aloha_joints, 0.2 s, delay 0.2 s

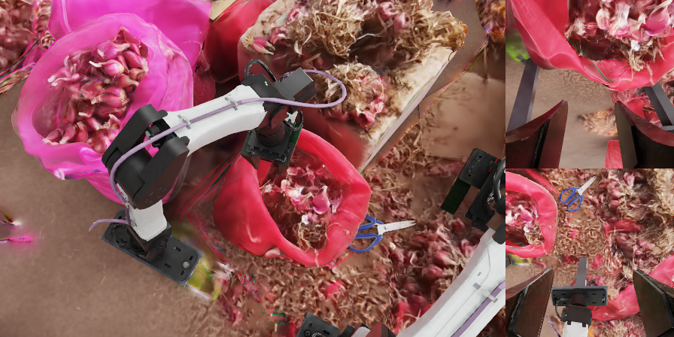R joints -12 85 109 -87 -4 -9, 272 -278 618, 47 -2 -88, -2 -100 1, 87. L joints -22 99 70 -55 6 -31, 262 85 381, 5 -13 -99, 15 -98 14, 50. Camera -68 -54 1385, 29 16 -94, 48 -88 0
[-0.385, 1.736, 1.217, -0.963, 0.106, -0.538, 0.57, -0.205, 1.480, 1.907, -1.514, -0.078, -0.164, 1.00]

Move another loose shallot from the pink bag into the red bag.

[-0.219, 1.530, 1.200, -1.052, 0.125, -0.308, 0.49, -0.205, 1.480, 1.907, -1.514, -0.078, -0.164, 1.00]
